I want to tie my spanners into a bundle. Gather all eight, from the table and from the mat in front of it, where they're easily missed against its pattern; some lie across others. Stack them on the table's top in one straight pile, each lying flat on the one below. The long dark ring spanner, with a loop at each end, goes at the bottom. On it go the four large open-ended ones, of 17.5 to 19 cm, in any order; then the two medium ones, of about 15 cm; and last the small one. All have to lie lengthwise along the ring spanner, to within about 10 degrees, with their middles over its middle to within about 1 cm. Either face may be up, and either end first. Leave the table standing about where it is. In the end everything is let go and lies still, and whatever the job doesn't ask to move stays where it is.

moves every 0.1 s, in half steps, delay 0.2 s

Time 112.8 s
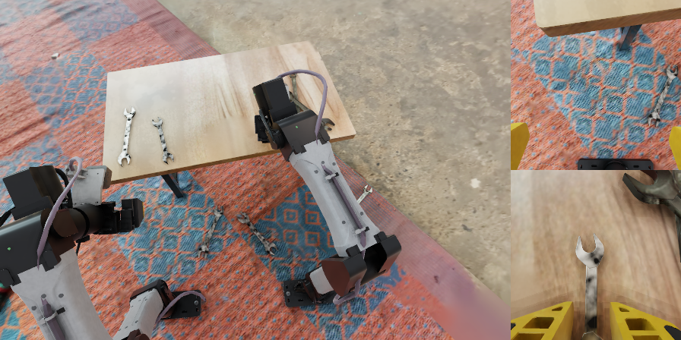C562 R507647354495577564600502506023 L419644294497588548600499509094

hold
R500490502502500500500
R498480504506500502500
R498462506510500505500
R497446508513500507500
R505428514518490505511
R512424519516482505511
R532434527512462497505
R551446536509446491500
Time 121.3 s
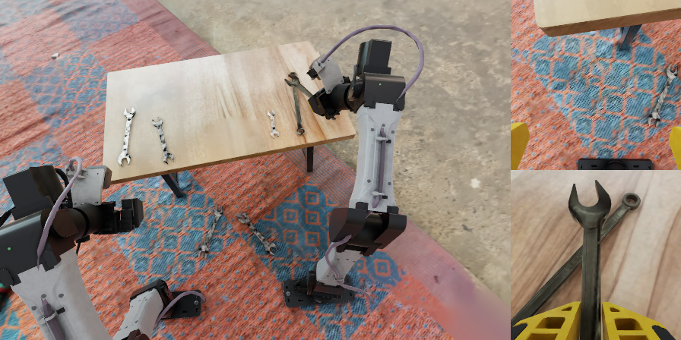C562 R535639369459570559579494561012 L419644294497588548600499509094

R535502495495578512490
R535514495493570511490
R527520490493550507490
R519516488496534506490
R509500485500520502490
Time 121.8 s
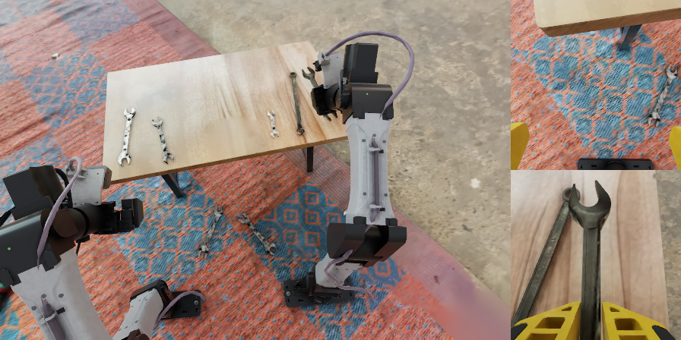C562 R539640371484571568597499524012 L419644294497588548600499509094

R503484486506512500490
R499476488508508501490
R497476488508506501490
R497474488508504501490
R497474488508504501490
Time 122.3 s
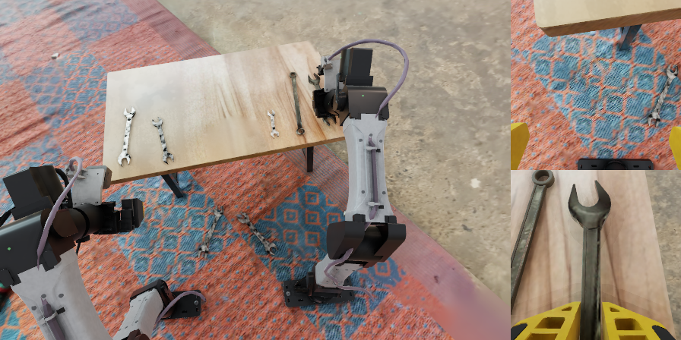C562 R540644371489574566599501515012 L419644294497588548600499509094

R497474488508504499490
R497474488508504499490
R497474488508504499490
R497474488508504499490
R497474488508504499490
R497474488508504499490
R497474488508504501490
R497474488508504501490
R497478490508504501490
R497484492506502500490
R497488492
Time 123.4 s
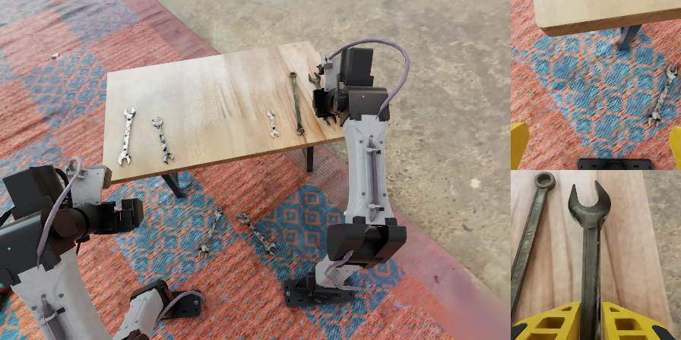C562 R540643370490573567599501514012 L419644294497588548600499509094

R499488492
R499488492
R499486492
R499488492
R499488492506504498490
R499488492
R499486492
R499486492
R498486494
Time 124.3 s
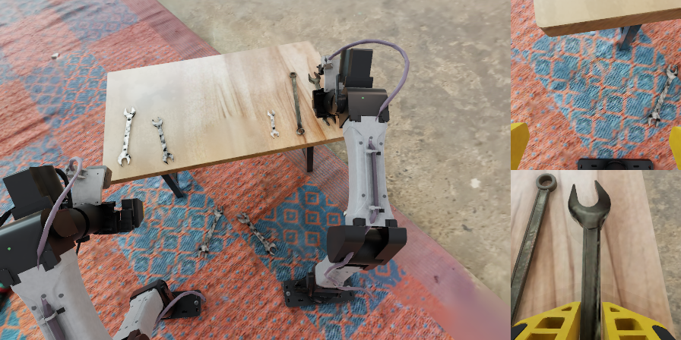C562 R540642370490573568599501514013 L419644294497588548600499509094

R499492492502502500490
R499498492
R499502492500502500490
R499506490
R499506490498502500490
R499508490
R499506492498502500490
R499510490
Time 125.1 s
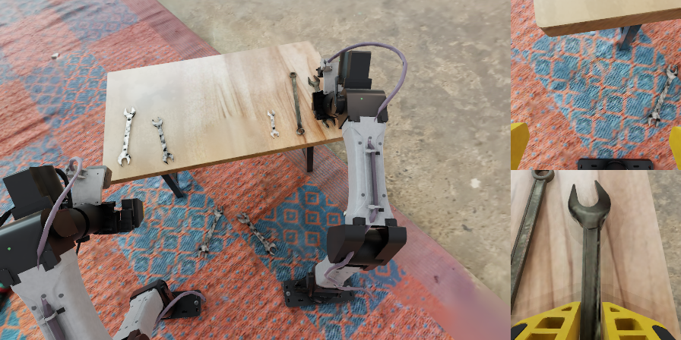C562 R540645370490574566599501514013 L419644294497588548600499509094

R499508490498502500490
R499512490
R499510490498502500490
R499510490
R499514490496502500490
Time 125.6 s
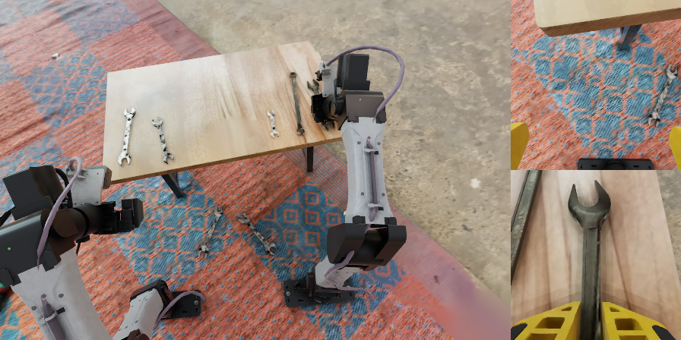C562 R540647369490576564599502514013 L419644294497588548600499509094

R500500500500500500490
hold
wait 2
R500500500500500500517
R500500500500500500517
R500500500500500500513
